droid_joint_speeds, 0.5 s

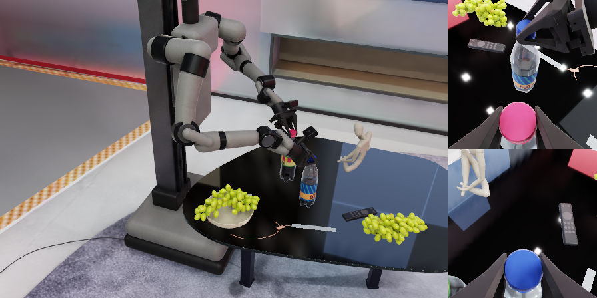R joints -5 35 -34 -110 22 30 -5, 530 -28 223, 61 55 -57, 67 -75 0, 29. L joints 17 55 -23 -143 27 34 5, 423 66 257, 64 -50 -58, -62 -78 0, 29. Torso joints 440. Base. Camera 745 -1478 1247, -30 77 -56, 93 37 0

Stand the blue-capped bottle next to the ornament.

[0.00, 0.04, 0.00, -0.10, 0.05, 0.10, 0.02, 1.00, 0.00, 0.00, 0.00, 0.00, 0.00, 0.00, 0.00, 1.00, 0.000, 0.000, 0.000, 0.000]
